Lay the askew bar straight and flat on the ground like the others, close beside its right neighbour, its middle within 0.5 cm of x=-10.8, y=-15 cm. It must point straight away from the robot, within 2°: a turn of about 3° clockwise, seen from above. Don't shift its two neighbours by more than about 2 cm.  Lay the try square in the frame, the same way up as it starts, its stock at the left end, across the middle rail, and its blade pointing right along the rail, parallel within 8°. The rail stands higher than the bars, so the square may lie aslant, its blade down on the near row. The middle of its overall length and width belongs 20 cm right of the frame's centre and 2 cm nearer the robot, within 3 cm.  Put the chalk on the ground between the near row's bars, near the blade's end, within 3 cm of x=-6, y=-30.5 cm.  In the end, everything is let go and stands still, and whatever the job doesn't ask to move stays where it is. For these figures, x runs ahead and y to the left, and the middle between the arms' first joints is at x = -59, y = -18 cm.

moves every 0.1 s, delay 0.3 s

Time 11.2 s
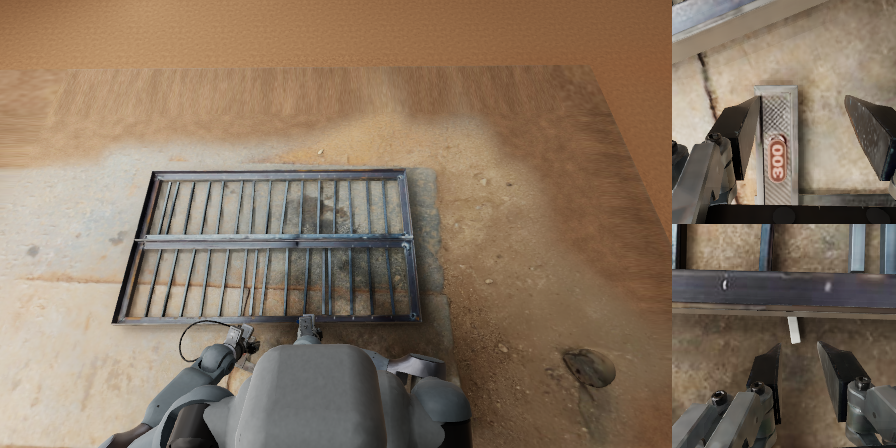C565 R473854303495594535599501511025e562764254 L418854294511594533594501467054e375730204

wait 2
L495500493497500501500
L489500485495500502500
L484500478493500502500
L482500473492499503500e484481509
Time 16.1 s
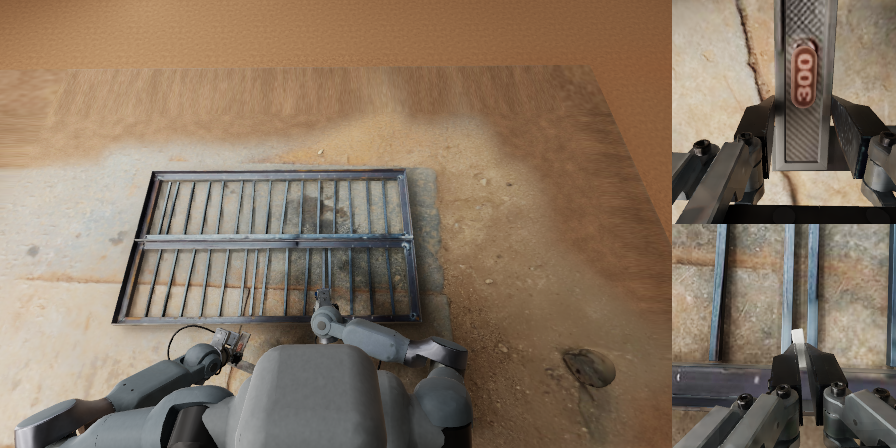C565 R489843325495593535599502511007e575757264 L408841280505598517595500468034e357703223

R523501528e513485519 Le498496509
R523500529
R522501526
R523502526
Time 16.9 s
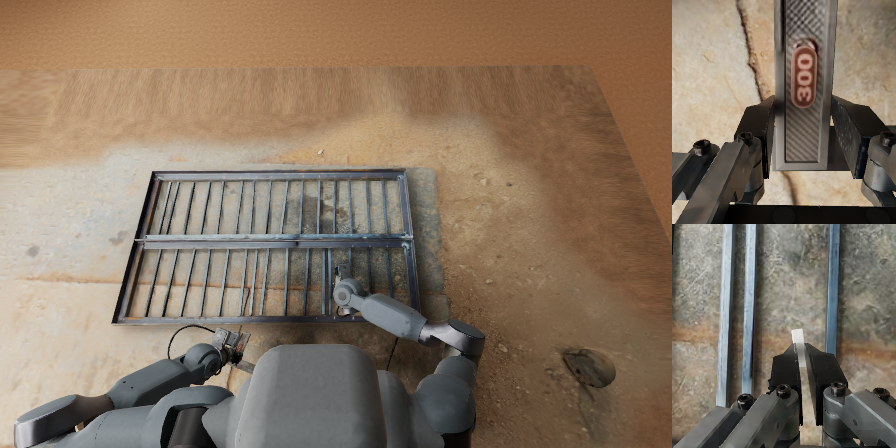C565 R507843349495593536599501511007e584747275 L408841280506598517595500468034e356702225

R522514522 L507499524504498499490e502509506
R518520520 L511499531505497498490
R519523519e494493515 L512499534506496498490
R515524516e492493516 L511499536506496499490
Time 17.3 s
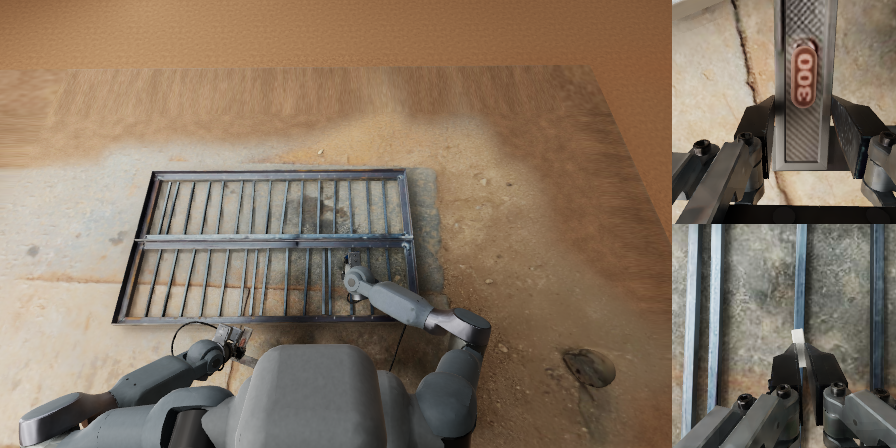C565 R514845358494593536599502510007e586743280 L411840286506598520595500469034e357705226

R515525515 L511499536506497499490
R513525513 L511499535506497498490
R509520508 L510499535506496498490e507516510
R506515504 L510499535506496499490e507516512
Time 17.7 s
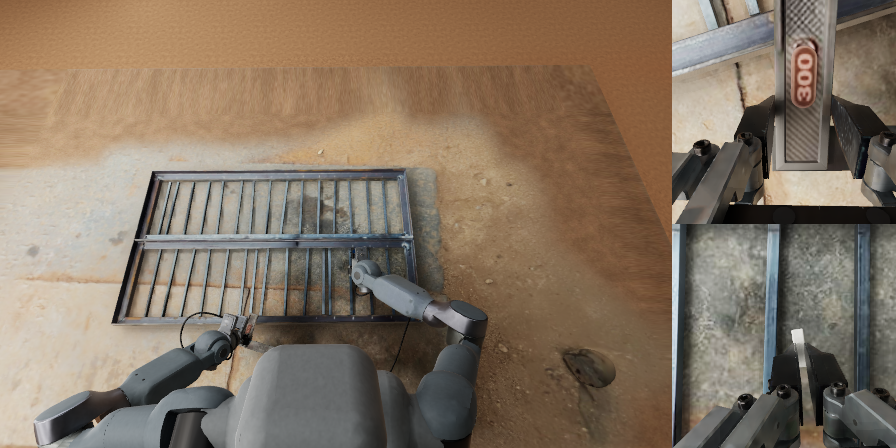C565 R520855366494593536599502511007e584741285 L417840301508595529597500474034e360713227

R501513501 L512498535505497499490
R500513500e492499507 L513499534505497498490
R499509498500499499515e495497507 L512499535506497498490
R500503499500499499515 L511499536506497499490
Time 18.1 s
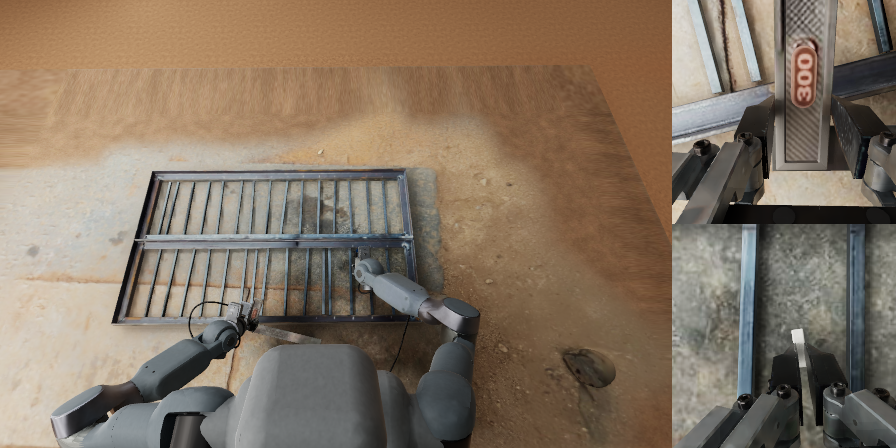C565 R523861369495593536599502510007e580742286 L420839313508593536598500479034e363720230

R498500500500500500512 L511498537506496499490
L511498536506496498490e510514516
L511498536506496498490e510512517
R498501500 L511498536506497499490
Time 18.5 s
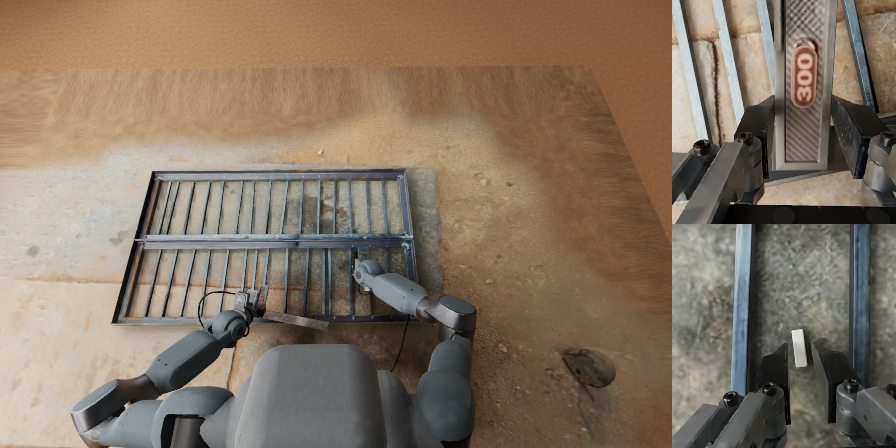C565 R523863369495593536599501510020e579741288 L427839328509589544599499483034e368729234

R499492497 L513499535506497498490
R500482495 L511499535506497498490
R501473494e520487501 L511499535505497499490
R501468494e522484501 L512498535505497499490
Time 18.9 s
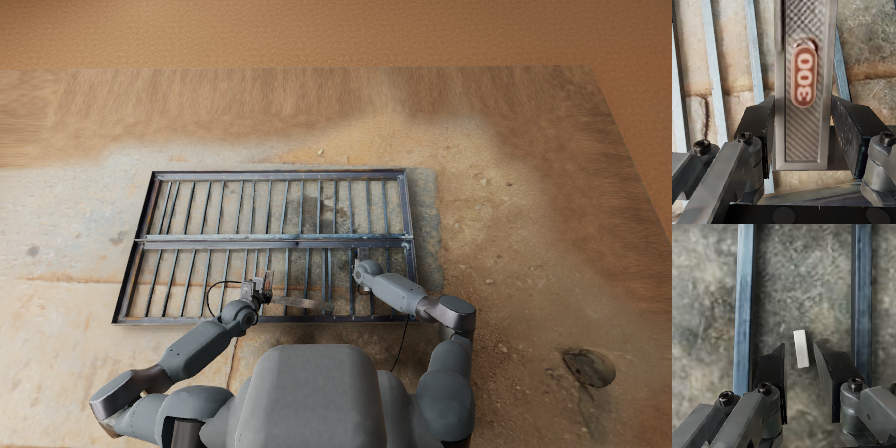C565 R523863369496593536599501510020e580741288 L431838340509585551599497488034e372734238

R508469491 L512498535506496498490
R513472488 L511498535506496498490
R521477487 L511499535506497499490
R525480488 L511498537506497499490
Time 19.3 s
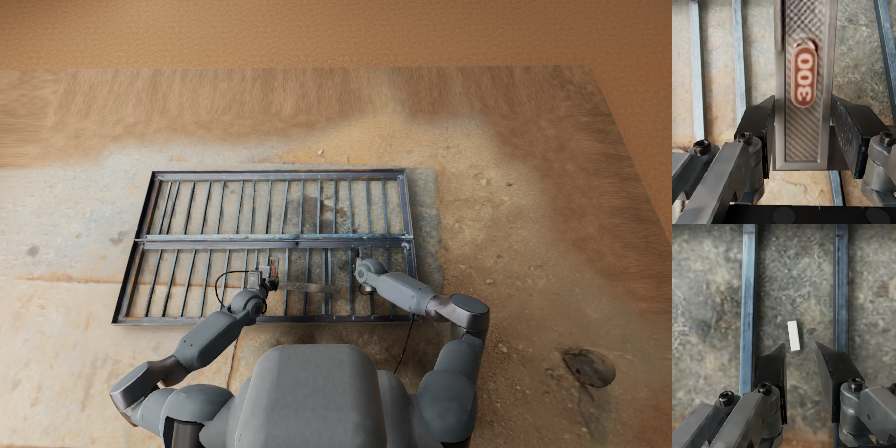C565 R525853366496593536600501510020e587736287 L436838354508581558600496492034e379741244

R528483487 L512501535506497498490
R529484487 L512502535506496498490
R527483487e526478489 L511508533504497499490
R528483487e525477489 L511512533
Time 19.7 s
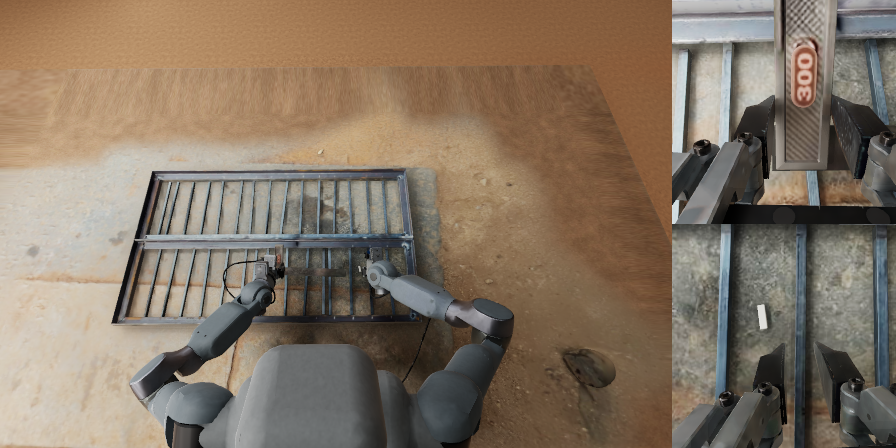C565 R534844361496593536599500510020e599730283 L440838368507576565600494496034e387747250

R528483488 L508517531
R528484486 L507519530
R528485486 L506520525
R529485486 L505520522
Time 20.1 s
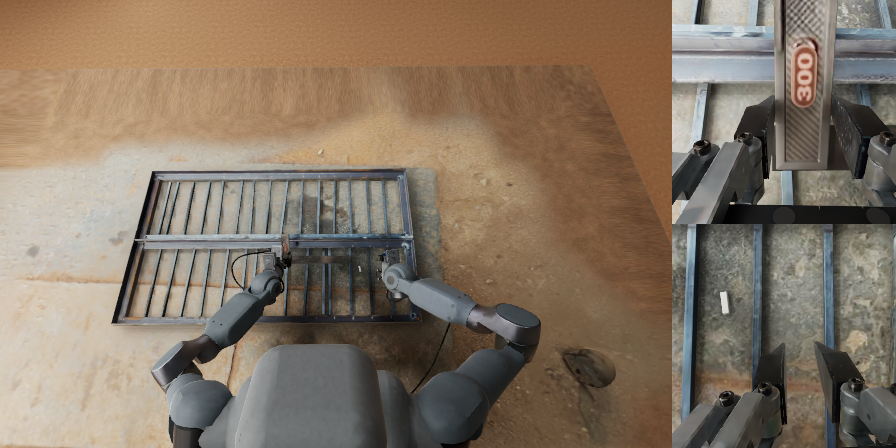C565 R547837357496593536599501510020e610722277 L446842381507573569600492499034e397751258

R524487489 L501517515
R519489491 L499513509
R508493495 L498511505
R503497498e502492503 L499510503
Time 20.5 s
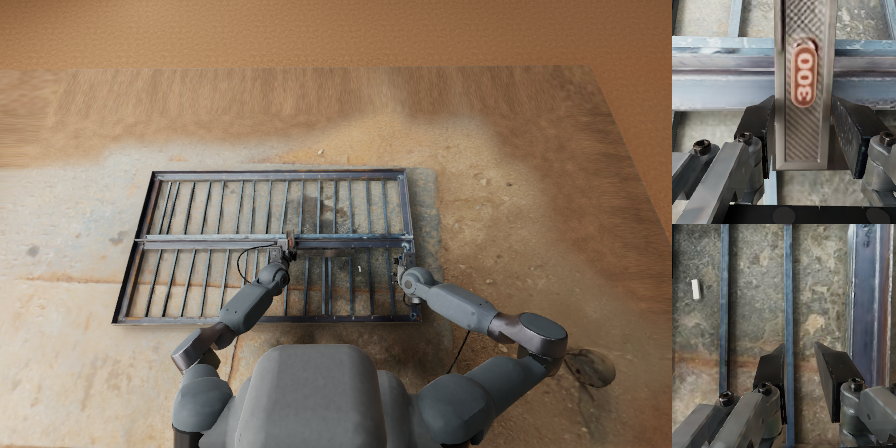C565 R560831351496593536600501510020e618714270 L449851390506573569600492499034e406753266

Re500495505 L500505503501500500514
L499501502501500500513
R500500500 L500500500500500500510
L500500500500500500500
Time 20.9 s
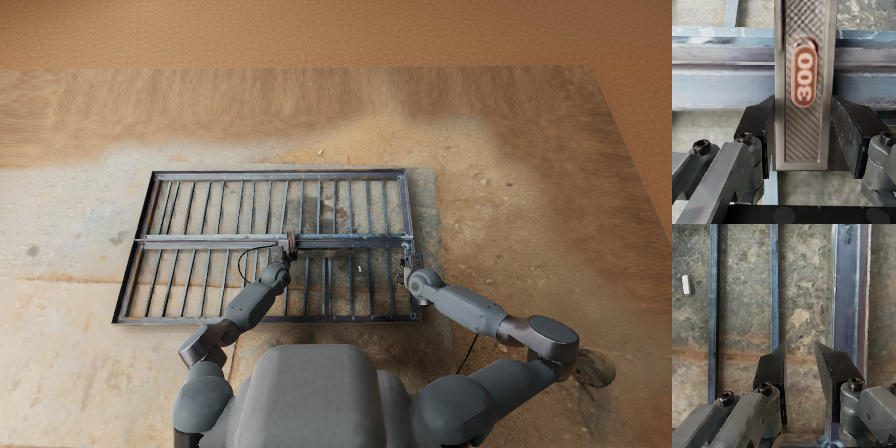C565 R562829350495593536599501510020e621710268 L449854390506573569600493499035e409754268

hold
hold
hold
hold
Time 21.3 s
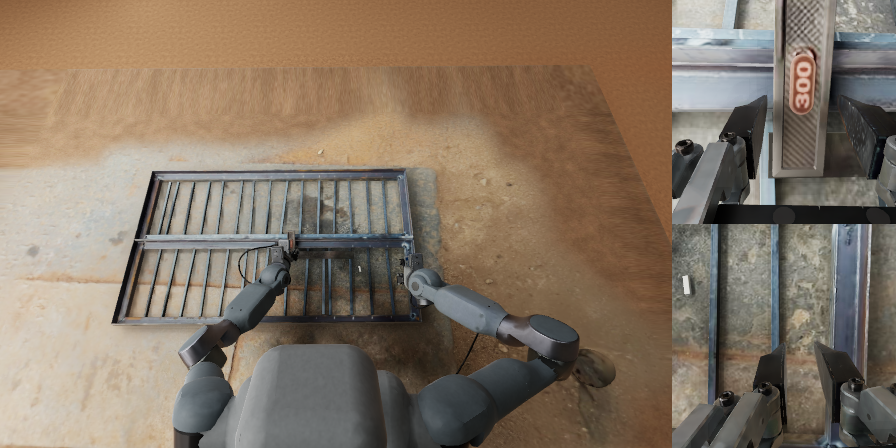C565 R562829350495593536599501510020e621710269 L449854391507572569600492499045e409754268

hold
hold
hold
hold
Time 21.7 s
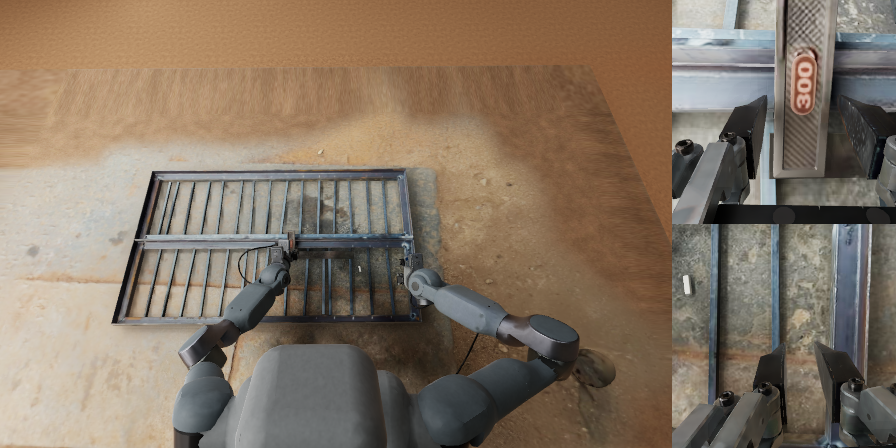C565 R562829350495593536599501510020e621710269 L449854391506572569600492499045e408754267

hold
L499494495
L498488489
L498481483
L498475482
L495465487
L491459490
L489456493
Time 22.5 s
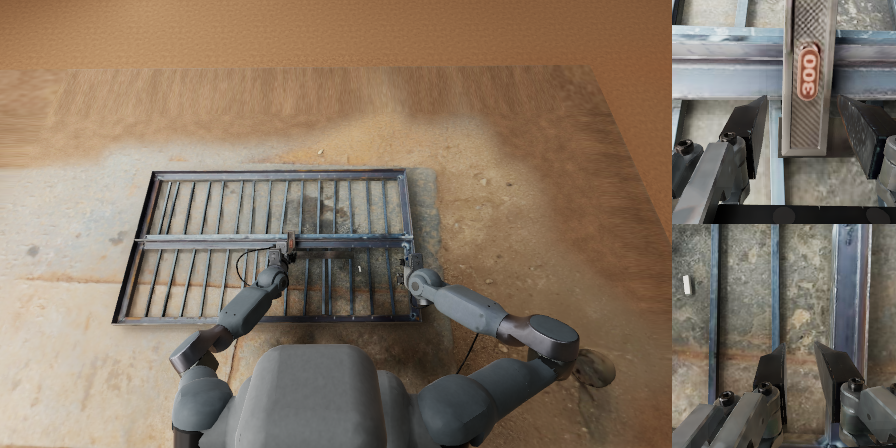C565 R562829350495593536599501510020e621710269 L447847385506572569600493499045e402752262

L490458493
L494468494e485494488
L496476496e491496491
L498489497
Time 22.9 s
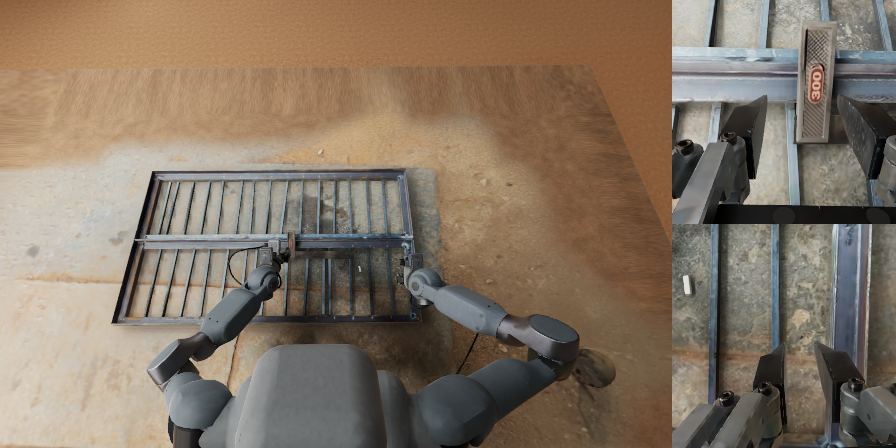C565 R562829350495593536599501510020e621710269 L442833382506572569600493500045e393749257

L498496499
hold
hold
hold
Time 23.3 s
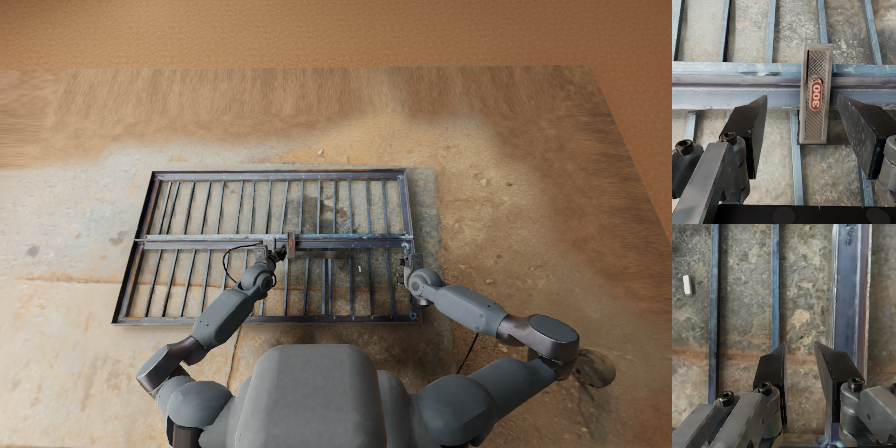C565 R562829350495593536599501510020e621710269 L441825381506572569600492499045e389747254

hold
hold
hold
hold
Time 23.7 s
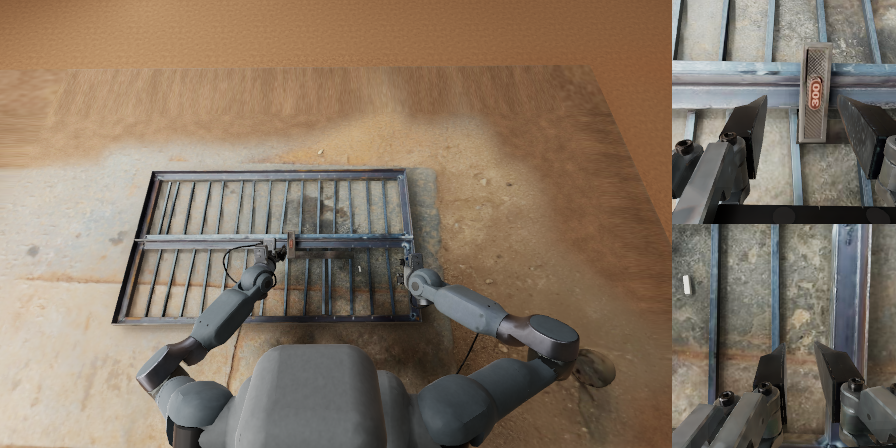C565 R562829350495593536599501510020e621710269 L441825380506572569600492499045e389747254

hold
hold
hold
hold
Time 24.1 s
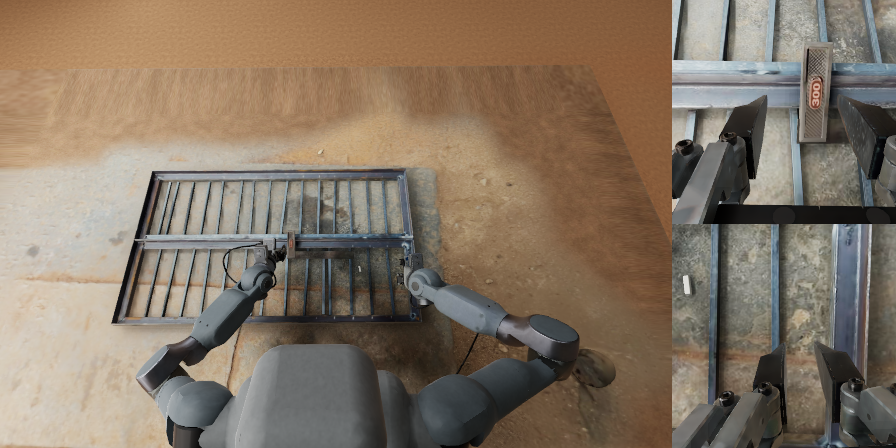C565 R562829350495593536599501510020e621710269 L440825380506572569600492499045e389747254

hold
hold
hold
hold
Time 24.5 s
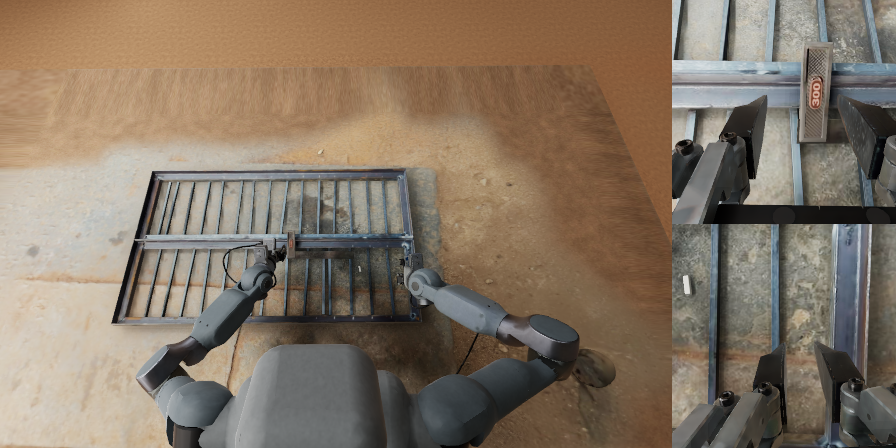C565 R562829350495593536599501510020e621710269 L440826380506572569600492499045e389747254

done
